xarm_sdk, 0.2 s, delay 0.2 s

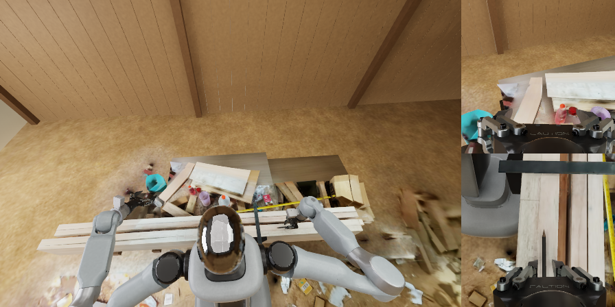R 221 -361 237, -1 21 -98, 100 4 0, 24. L 417 457 410, 75 -29 -59, -35 -94 1, 101. Camera -109 -35 1417, 62 -1 -78, -6 -100 -3
right.set_servo_cartesian([220.5, -361.1, 237.0, -179.8, -12.2, 92.5])
right.set_gripper_position(200)
left.set_servo_cartesian([416.8, 457.3, 409.6, 179.1, -53.5, -19.8])
left.set_gripper_position(850)

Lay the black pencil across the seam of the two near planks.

right.set_servo_cartesian([219.6, -360.8, 233.9, -179.7, -12.0, 92.5])
right.set_gripper_position(165)
